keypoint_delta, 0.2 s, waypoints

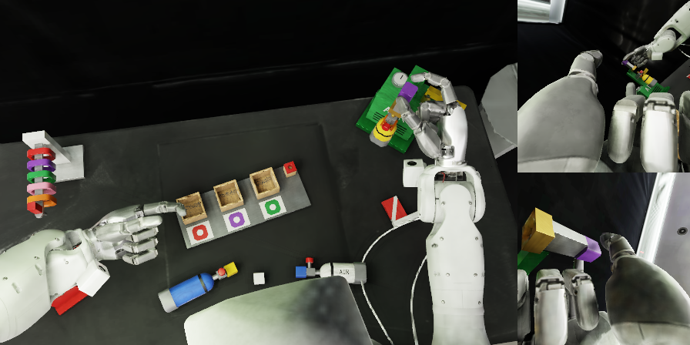R 262 736 408, -80 -26 54, -56 0 -83, 39, tips -55 -70 201, -51 -118 200, -27 -76 100, -7 -79 93, 14 -82 85. L -156 798 191, 88 -46 -7, 45 80 39, 57, tips -52 63 198, -51 130 199, -26 77 98, -6 78 94, 16 80 88. Camera 1028, 0 94 33, 100 0 0

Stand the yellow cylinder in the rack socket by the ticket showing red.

R500490499503502506497502499t500500500i500500500 L500500500502503502498495499t500500500i500499500
